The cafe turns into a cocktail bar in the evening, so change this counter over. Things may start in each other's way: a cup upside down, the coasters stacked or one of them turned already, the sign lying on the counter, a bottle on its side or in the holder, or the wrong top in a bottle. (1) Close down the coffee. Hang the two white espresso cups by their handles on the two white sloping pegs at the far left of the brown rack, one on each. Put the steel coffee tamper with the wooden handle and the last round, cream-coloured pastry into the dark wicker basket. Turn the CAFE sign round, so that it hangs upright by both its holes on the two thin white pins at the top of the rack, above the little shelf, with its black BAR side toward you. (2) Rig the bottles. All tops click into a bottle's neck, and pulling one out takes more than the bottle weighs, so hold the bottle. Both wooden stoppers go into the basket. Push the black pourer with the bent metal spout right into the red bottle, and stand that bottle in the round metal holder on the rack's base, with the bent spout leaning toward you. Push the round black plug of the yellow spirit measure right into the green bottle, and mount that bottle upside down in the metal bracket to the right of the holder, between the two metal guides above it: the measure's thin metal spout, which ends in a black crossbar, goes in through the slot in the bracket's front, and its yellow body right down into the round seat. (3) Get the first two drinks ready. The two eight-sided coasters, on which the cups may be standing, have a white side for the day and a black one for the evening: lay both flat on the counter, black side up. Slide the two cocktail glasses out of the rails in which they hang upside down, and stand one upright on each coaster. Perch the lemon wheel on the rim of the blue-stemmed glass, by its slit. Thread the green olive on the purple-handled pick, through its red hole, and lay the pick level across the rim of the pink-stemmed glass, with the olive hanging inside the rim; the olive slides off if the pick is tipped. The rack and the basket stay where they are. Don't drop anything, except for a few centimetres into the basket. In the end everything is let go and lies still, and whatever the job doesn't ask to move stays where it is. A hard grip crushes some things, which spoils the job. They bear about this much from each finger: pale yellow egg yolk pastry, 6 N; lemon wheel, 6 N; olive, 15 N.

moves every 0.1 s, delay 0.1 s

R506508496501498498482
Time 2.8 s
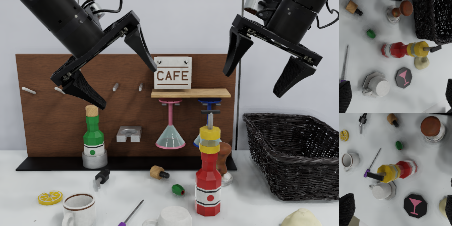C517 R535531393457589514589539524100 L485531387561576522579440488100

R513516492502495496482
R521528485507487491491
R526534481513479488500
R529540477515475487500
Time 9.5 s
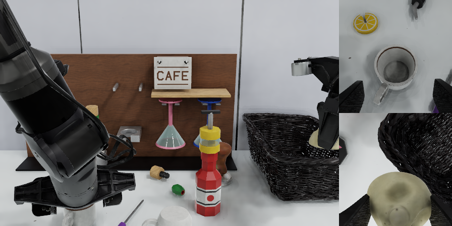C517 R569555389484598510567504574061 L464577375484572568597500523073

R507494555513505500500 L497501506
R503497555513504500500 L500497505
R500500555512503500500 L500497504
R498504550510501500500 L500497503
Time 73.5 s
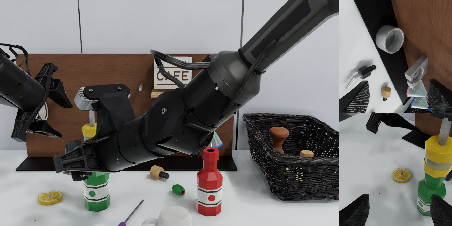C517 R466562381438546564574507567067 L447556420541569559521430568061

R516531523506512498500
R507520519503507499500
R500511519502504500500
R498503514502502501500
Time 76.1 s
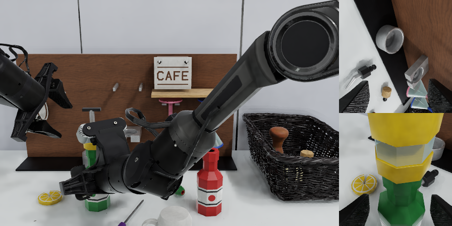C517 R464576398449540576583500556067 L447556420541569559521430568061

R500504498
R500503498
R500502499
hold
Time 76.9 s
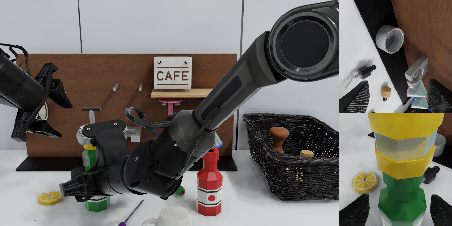C517 R464577398449542575583501556061 L447556420541569559521430568061

R500500500500500500479
R500500499500500500490
R500500499500500500489
R500500499500500500489
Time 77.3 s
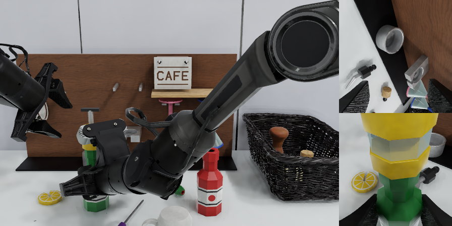C517 R465577398449542575583500556044 L447556420541569559521430568061

R499488499
R499477499
R505468504495505508490
R511460511491511516490
R518454519487518526490
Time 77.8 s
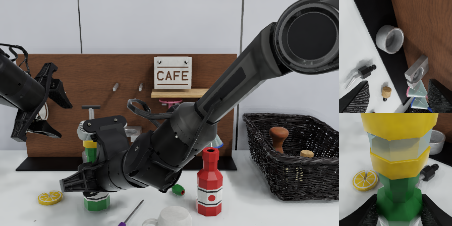C517 R465575397450546573584505555044 L447556420541569559521430568061

R525454525484523533490
R529456527482526537490
R530458525481527538490
R529459522481526539490
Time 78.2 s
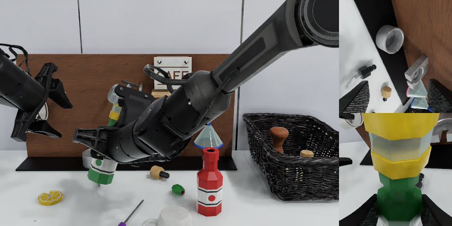C517 R472565404454545577587542527044 L447556420541569559521430568061

R528460520482525539490
R528459518483524540490 L509492500501503498507
R528459517483524540490 L518484500502505497507
R528459516484523541490 L536469498504510493500
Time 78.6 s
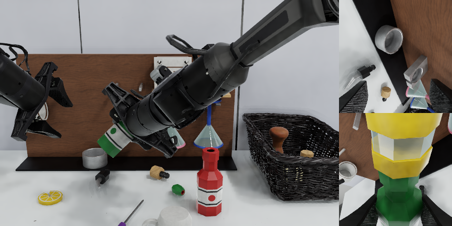C517 R480555410459545579564576490044 L447555421541569560521429567066

R529460515484523541490 L551457494505514491500
R528460513484523541490 L560447489506518489500
R528461512485522541490 L562442485506519488500
R524463509487519537490 L556445481505518489500
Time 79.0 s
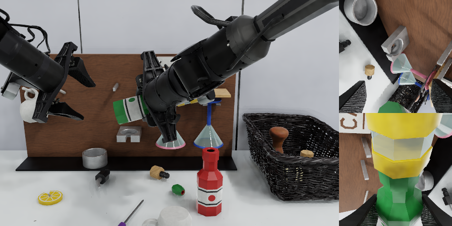C517 R489546416462544581519590460044 L461543421555562556525424560068

R521466507489516533490 L551450479504516490500
R515472504493511524490 L541462482503513492500
R511477502495508518490 L534472486502510494500
R506483500498504510490 L525486494501506496500
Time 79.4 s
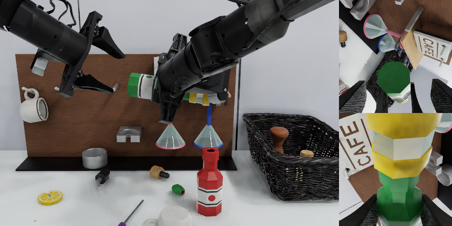C517 R495539418464543583481583448044 L476530416568554549527419551068

R503486500500502506490 L520495499500503497500
R502487499502500503490 L513499500499502498500
R501487499 L507501500
R501487499 L504500499
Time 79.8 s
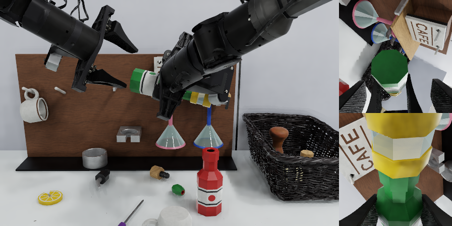C517 R496538419464543583474580447044 L482528416571552547528418550068

R501486500 L503499499
R501489500 L503498499
R501493500 L503499498
R501497500 L502499498
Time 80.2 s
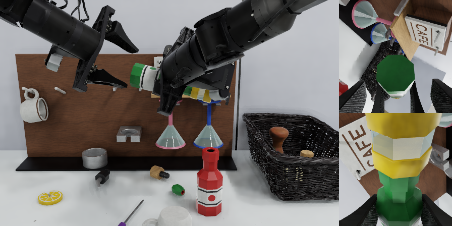C517 R496535419463541583474581448044 L482528416571552547527418550068

L502500498
L501500499
L501500499
hold
hold
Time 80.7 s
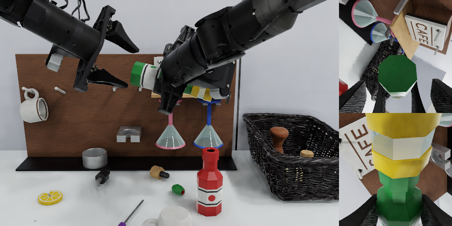C517 R496535418463541583474582448044 L482528416572552547527418550068

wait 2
L505503502
L509507505499499500500
L513509508
L514509510
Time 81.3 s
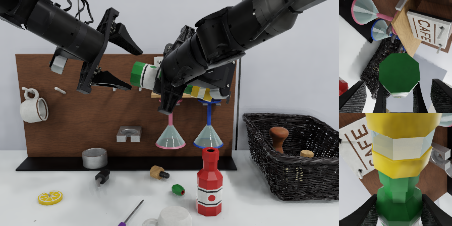C517 R496535419463541583474581448044 L485529416573552545527418551068

L511508511
L508506511
L504503509
L500500507
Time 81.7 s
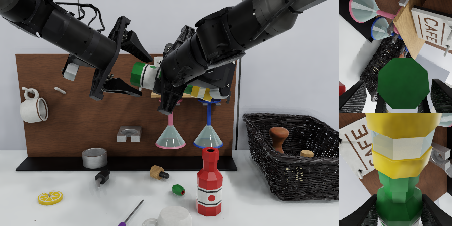C517 R496535419463541583474582448044 L489532418573553544528419552068

L498498505
L498498504
L498498504
L498498504
L498498503
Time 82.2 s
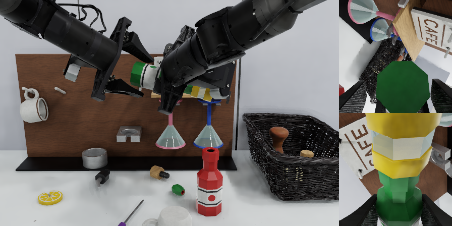C517 R496535419463541583474582448044 L489533419572553545527419552068

L499499502
hold
hold
hold
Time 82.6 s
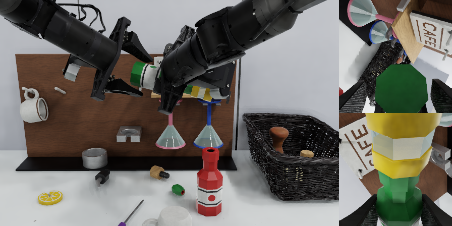C517 R496535419463541583474582448044 L489533419572553546527419551068

hold
L500499500500500500464
L500499500500500500464
L500499500500501500479
L500500500500501501490
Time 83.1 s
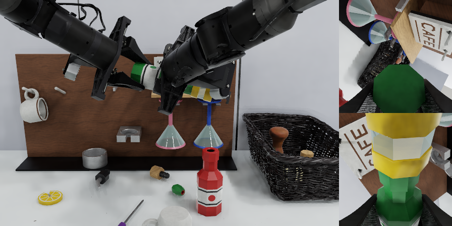C517 R496535418463541583474581448044 L489532419572552546527418551044

L500500499500501501490
L499501499500500500490
R499501500499500500521 L499501499
R499501500499500500521
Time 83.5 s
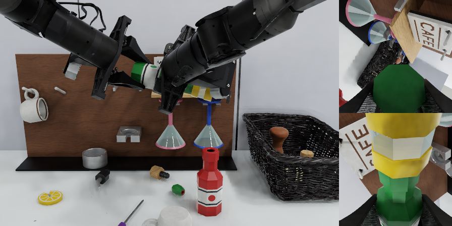C517 R496534419463541584474582449047 L489532420572552546527418551044

R499501500500500500514
R499504500
R499505500 L500498500
R499505500 L500497500
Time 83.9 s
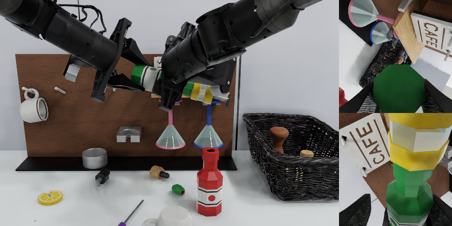C517 R496533419463540584473582449063 L489533419572553546528419551044

R499505500 L500497500
R503501490 L500498500
R506497480 L501498500
R511492473 L501498500
R513485471 L500497500
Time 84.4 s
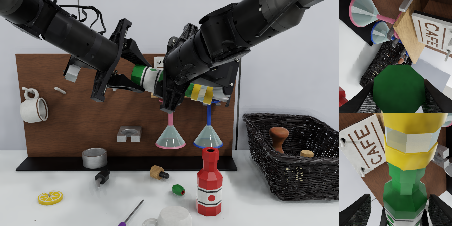C517 R497533415463541583473581448064 L489533419572553545528419551044

R518477481502501501500 L499499501505503505490
R523471492504502503500 L498501501509506511490
R530471502505504503500 L495504503518513521490
R536474508505505503500 L493504506525518529490
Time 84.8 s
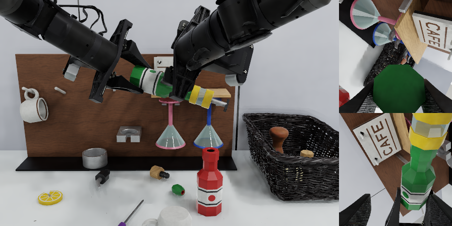C517 R502525410462537585471582451064 L489534419570555545534418547044

R544482513505507500500 L492503509530521534490
R549489515505507499500 L490503512531522536490
R559498519504510495500 L489502515531522537490
R566504522504512493500 L488499517531522537490
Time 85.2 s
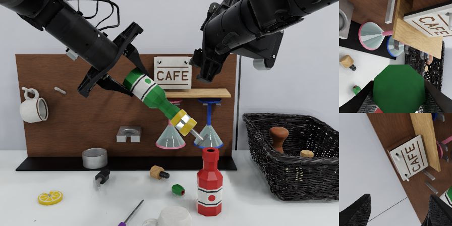C517 R517518415470532590466585459064 L486536420560565546569428510044

R569511521503512491500 L487497519530522537490
R569516518503513490500 L486495521530522538490
R559519511501511491500 L487492521528521535490
R550521506500510491500 L487490521526519533490
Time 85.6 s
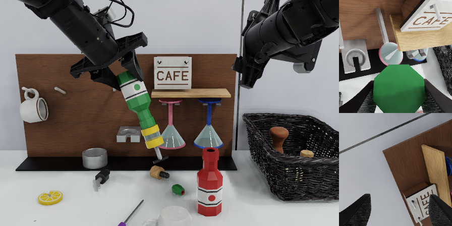C517 R538522422484531594469589465064 L482536424547571552588463471044

R535520501499507493500 L490490521521515526490
R526518498499505495500 L493490520517511521490
R515512497499503497500 L496492521511506512490
R509507498 L499493521508503506490
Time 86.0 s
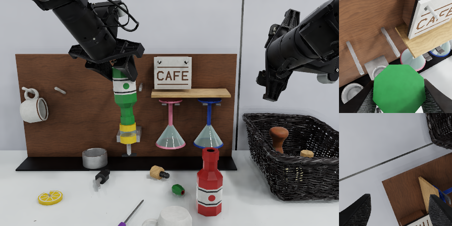C517 R549528423493533594473590466064 L478534429537572558587494451044

R506503499 L500495516505501503490
R506502499 L499497510503500503490
R506502499 L498498507503500502490
R505502500 L498497506503500502490
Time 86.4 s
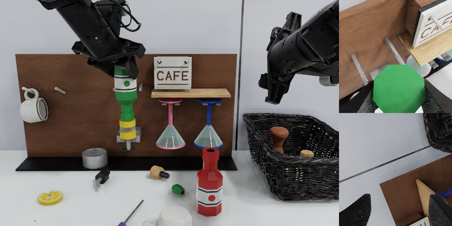C517 R549529422493534594473590466064 L478534432537572559586498449044

R504501500 L499497506503500502490
R503500500 L499497506503499501490
L499497505
L499497504
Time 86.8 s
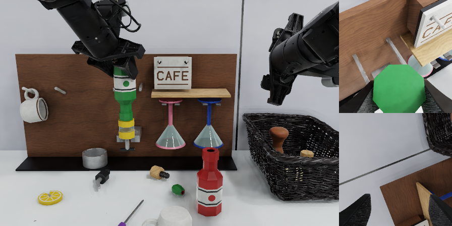C517 R551529422494534594474590466064 L478534432536572560586500449044

L500497503
L501497503
L501498502
hold
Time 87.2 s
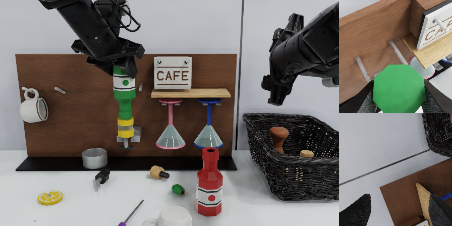C517 R551529422494534594474590466064 L478533433535571561586501449044

hold
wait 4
L500500505
L501499510
L501499514
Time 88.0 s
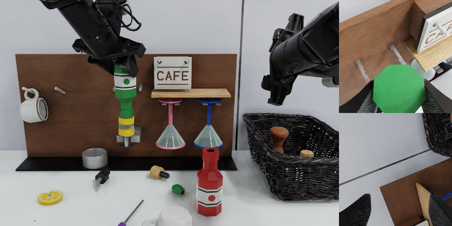C517 R551529422494534594474590466064 L478533435536570562586501449044

L499501515
L497502509
L496503503
L497503499
